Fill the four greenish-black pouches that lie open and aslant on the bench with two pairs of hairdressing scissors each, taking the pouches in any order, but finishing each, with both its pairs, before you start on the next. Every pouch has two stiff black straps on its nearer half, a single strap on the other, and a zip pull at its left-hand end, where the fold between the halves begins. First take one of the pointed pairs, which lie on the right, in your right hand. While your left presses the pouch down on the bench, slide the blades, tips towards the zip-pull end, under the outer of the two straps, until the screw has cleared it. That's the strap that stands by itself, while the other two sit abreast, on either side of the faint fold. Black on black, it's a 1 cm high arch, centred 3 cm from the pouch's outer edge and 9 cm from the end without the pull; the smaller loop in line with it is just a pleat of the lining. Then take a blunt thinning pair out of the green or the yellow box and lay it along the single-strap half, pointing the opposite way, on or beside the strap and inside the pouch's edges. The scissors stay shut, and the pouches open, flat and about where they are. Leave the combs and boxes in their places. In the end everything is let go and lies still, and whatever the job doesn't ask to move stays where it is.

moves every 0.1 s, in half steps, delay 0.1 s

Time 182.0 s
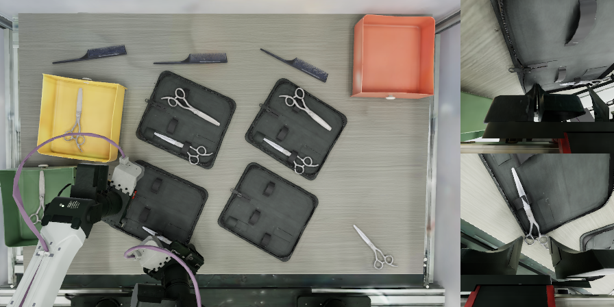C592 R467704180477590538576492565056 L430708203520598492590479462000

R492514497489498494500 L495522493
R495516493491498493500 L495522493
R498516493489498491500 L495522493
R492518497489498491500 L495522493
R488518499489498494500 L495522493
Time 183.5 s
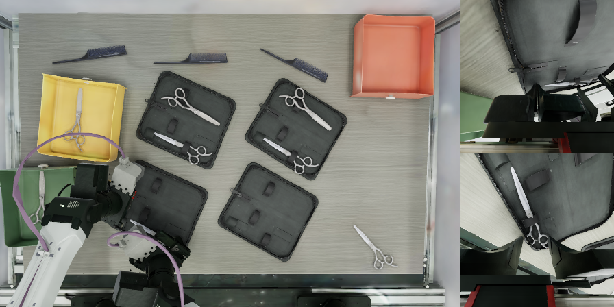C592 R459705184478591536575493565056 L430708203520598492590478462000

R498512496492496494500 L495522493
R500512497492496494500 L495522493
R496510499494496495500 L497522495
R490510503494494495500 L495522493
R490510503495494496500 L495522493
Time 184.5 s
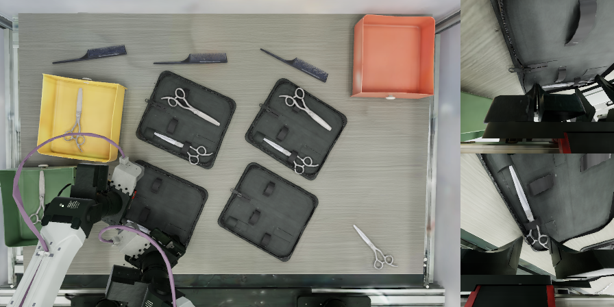C592 R457705185481593531572491569056 L430708203520598492590478462000

R467506520501488506500 L495522493
R462506523501486508500 L495522493
R462506523503488510500 L495522493
R462506523504490511500 L497522495
R462504523505492514500 L497522495
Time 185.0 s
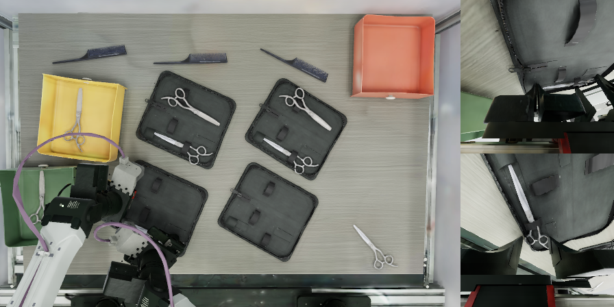C592 R457706185483594528568491572056 L430708203520598492590478462000

R461504520505494514500 L495524493
R463504522505496514500 L497522495
R461504520505498514500 L497522495
R461504520505498514500 L495522493
R461504520505500514500 L495522493
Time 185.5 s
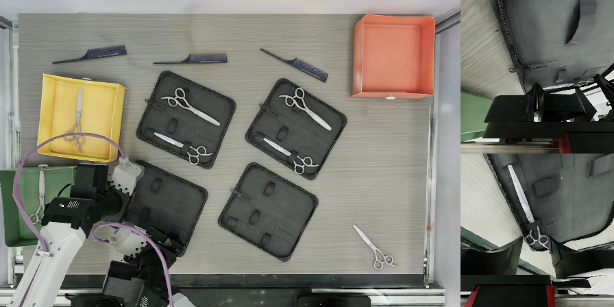C592 R457706186483595528567490574056 L430708203520598492590478462000

R463504522505500517500 L495524493
R461504520505500517500 L495522493
R461504520505500517500 L497522495
R461504520505500517500 L497522495
R481500511505502517524 L495524493
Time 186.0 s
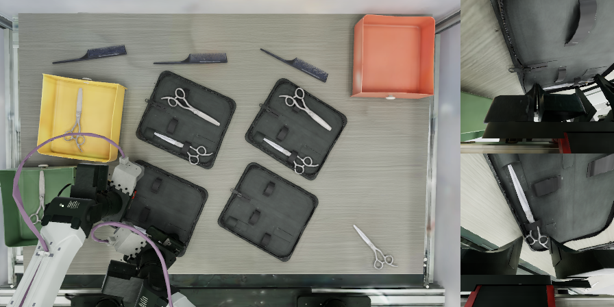C592 R457706186483595527566490574056 L430708203520598492590478462000

R500494500505502517524 L495522493
R505496497505502514519 L495522493
R524492486 L497522495
R515472484 L497522495
R515452481 L495522493
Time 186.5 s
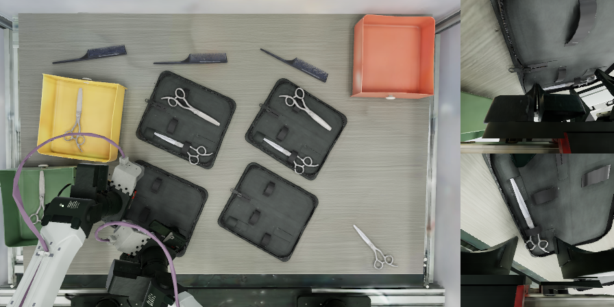C592 R455706188475592531568494573079 L430708203520598492590478462000

R518424481 L492506497
R518396481 L490488497
R539360480 L488464499
R569344473497502498500 L486440502
R630378467498506496500 L489394504
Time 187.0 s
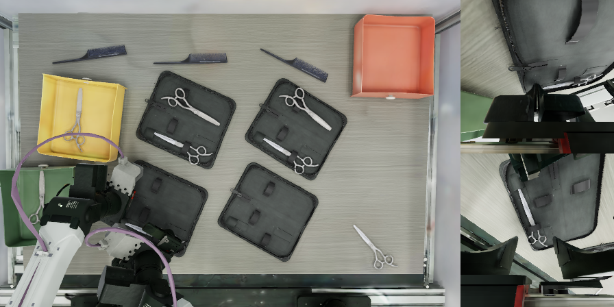C592 R454692188473591532568495573079 L429706203520597490590477464000

R672420465498510496500 L492358507
R708474465498514496500 L479332504504500501514
R701498470498516499500 L465328496506496502506
R684504476502516504500 L416376490509482505509
R672500478504514508500 L375422491515472507500
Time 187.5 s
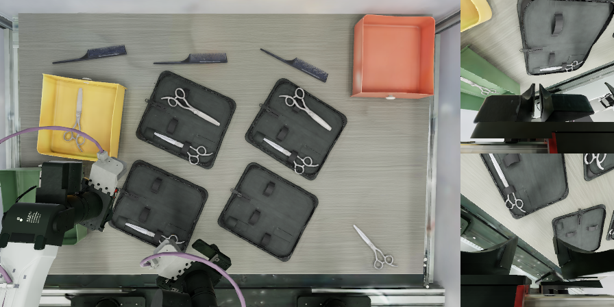C592 R489681184474590535573494568079 L426680208521598499592480465005

R671500476504514508500 L344464498520464510513
R675502474504512508500 L333482512527464514509
R677508471502510504495 L336492524532468515514
R678514467500508503495 L339496534536470518509
R679520460497506500495 L341510538538472520513
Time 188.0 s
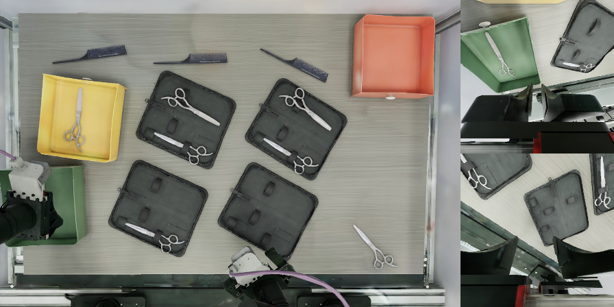C592 R522678184470583548582497557075 L395676208514598516599487493025

R682528452491504498500 L346524542538474522508
R683536445488500496500 L390570536529484518506
R679540440484496495500 L431610533520494513500
R668546431481490495500 L468616531513502510500
R650546425479482501500 L480602532511506509500
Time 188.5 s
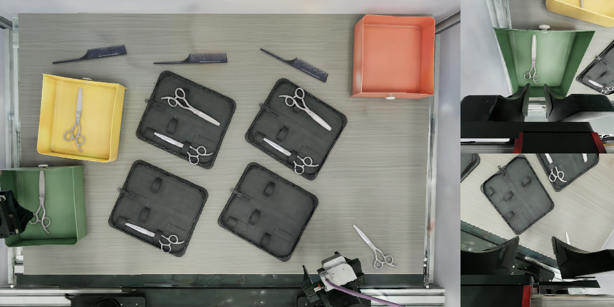C592 R558675185480576561592493538073 L377688209503596529600494507033

R628546425480470510500 L480554535514506508500
R606536436490460520500 L480522535515506510500
R605520453502460527500 L485504529512506507500
R625504471515468527500 L493502522508506506500
R612532483524472524495 L496504515505504504500
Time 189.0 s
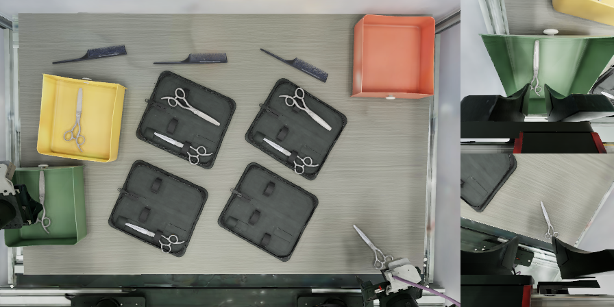C592 R595681173486585551595498530073 L375697212501595532600497506033

R582566498526474518495 L499504512503504502500
R513582515526470513500 L497506508
R479574524524478508500 L499506504
R463548522519488512500 L500506503
R458526518515496517500
